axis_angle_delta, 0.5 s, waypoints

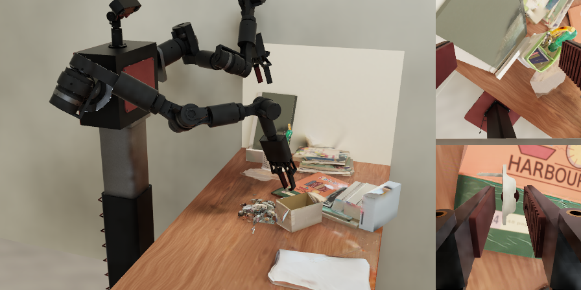R 574 113 41, 27 27 -93, 94 -28 19, 26. L 376 463 342, 29 2 -96, 63 -76 17, 86. Camera 938 -1676 860, -32 88 -34, 94 34 0

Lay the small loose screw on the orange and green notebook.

right position: 0.1 0.2 2.7; rotation: -0.63 -0.67 0.40 0.1; gripper: 3.4
